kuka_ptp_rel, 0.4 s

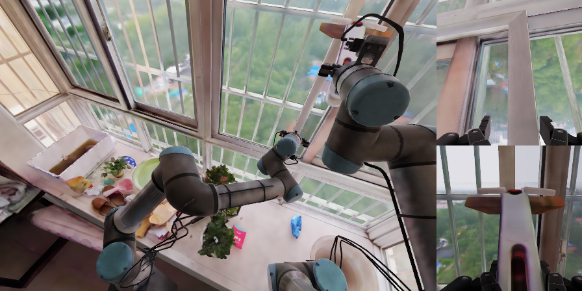R joints 96 -115 90 -139 -114 -173, 428 -311 1197, 92 -32 -24, -33 -94 0, 51. L joints 22 -47 63 -160 -59 -20, 596 -363 764, 74 -45 -50, 52 85 0, 64. Camera -112 27 1431, 67 2 -74, 6 -100 3

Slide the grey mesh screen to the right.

R: GRIP(10.6)
L: PTP_REL {A1 -1.13, A2 2.09, A3 -3.80, A4 2.12, A5 0.92, A6 -0.78}
L: GRIP(63.2)
